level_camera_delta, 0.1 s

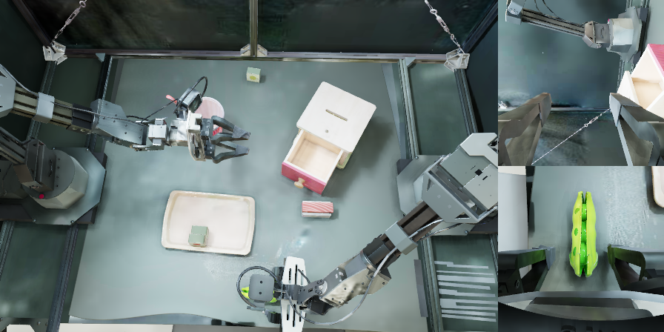R 37 934 66, -50 87 5, 10 1 99, 56. L -18 720 348, 100 2 -4, -2 100 -1, 56. Camera 955, -1 92 38, 100 1 0

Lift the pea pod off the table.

R500502501500501500499 L500500500500500500499
